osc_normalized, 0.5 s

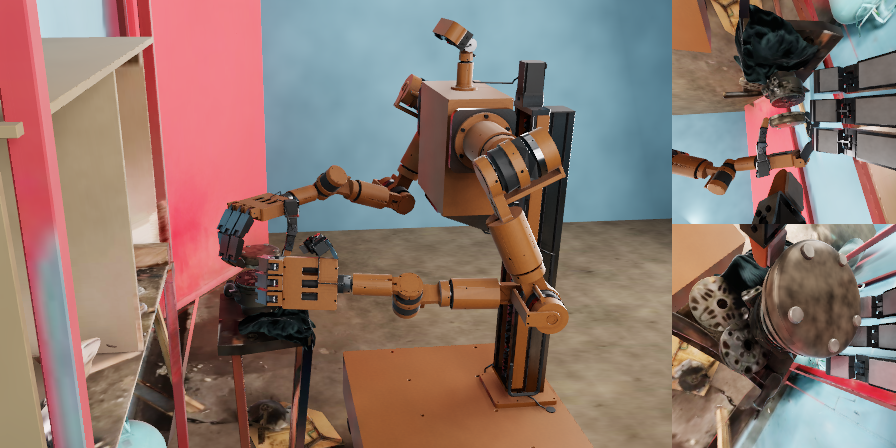R 520 -48 164, -20 11 -97, -96 16 21, 70, tips -125 -33 147, -190 -136 119, -163 -164 119, -118 -174 117. L 449 189 257, -22 -96 -18, 70 -2 -71, 46, tips -135 60 128, -141 113 128, -116 139 127, -91 164 115. Camera 509 1779 923, -9 -93 -34, -100 10 0

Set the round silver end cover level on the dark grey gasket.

[0.028, 0.026, -0.201, -0.029, 0.023, 0.018, -0.20, 0.000, 0.000, 0.000, 0.000, 0.000, 0.000, 0.000, 0.000, 0.000, 0.000, 0.000, 0.000, -0.006, 0.030, -0.006, 0.062, -0.029, 0.022, 0.24, 0.000, 0.000, 0.000, 0.000, 0.000, 0.000, 0.000, 0.000, 0.000, 0.000, 0.000, 0.000]
